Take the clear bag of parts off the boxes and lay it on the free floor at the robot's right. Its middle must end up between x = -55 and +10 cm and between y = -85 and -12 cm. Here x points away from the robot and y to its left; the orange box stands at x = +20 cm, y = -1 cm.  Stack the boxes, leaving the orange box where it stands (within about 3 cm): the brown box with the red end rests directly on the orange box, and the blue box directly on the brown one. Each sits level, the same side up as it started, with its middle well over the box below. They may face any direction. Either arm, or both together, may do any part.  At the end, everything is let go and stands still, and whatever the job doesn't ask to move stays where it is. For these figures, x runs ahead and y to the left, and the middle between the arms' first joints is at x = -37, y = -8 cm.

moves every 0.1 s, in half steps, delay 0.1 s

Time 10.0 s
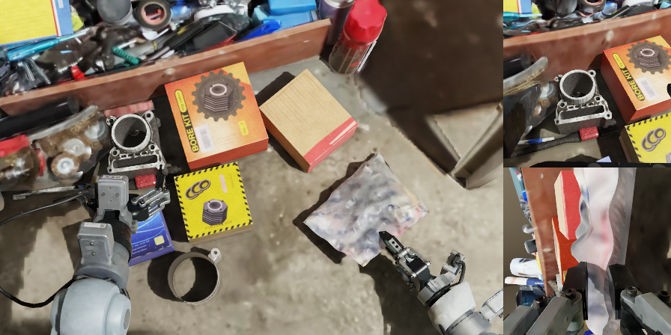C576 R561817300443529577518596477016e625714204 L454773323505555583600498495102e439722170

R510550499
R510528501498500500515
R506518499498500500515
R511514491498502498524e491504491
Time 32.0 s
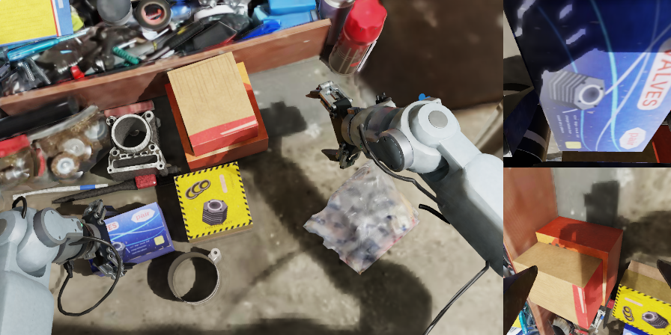C576 R530787343458585532529547417101e618717248 L446823297536593513466500594096e422726201

L502502500500500500460
L502502500500500500460
L502504500500500500460
L502504500500500500460
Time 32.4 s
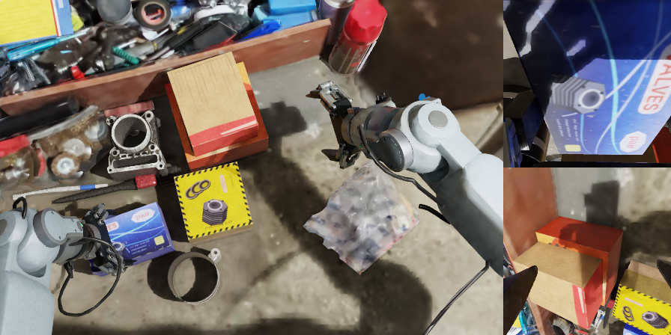C576 R530787343458585532529547417101e618717248 L446824297536593513465500594086e422726201

L502490500
L502476500
L502446500
L501422508
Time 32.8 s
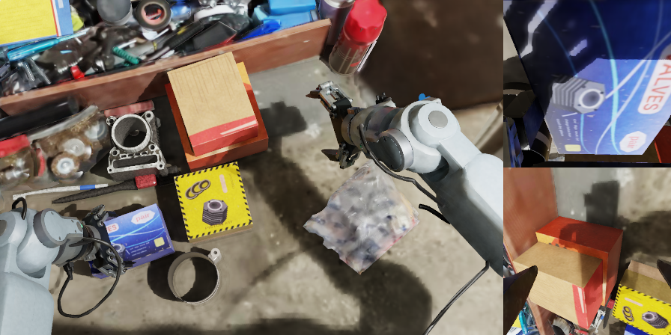C576 R530787343458585532529547417101e618717248 L446820295535593512465502594085e421725200

L501414510
L503418510
L503450506
L503478506
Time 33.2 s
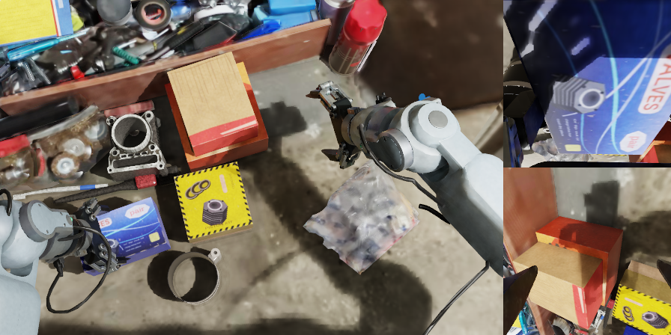C576 R530787343458585532529547417101e618717248 L446806296535593513465500594085e418723198

L502496502
L502496502
L502496504
L502496504
L502496504
L502496504
L502496504
L502496502
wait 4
L502474504
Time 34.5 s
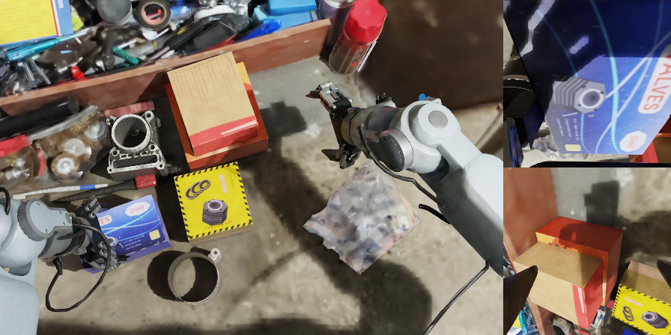C576 R530787343458585532529547417101e618717248 L447805296536593513465500594085e417722198

L505448509
L508416519
L510396523e458474520
L522396544e458476544
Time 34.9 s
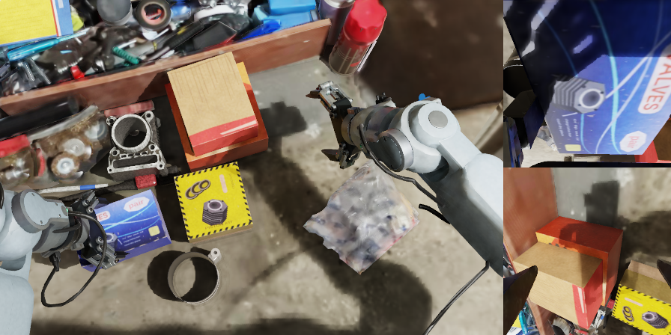C576 R530787343458585532529547417101e618717248 L448791298536592512464502593085e414720201

L533410555
L545440560502504500490
L540466562
L541480560e495496572
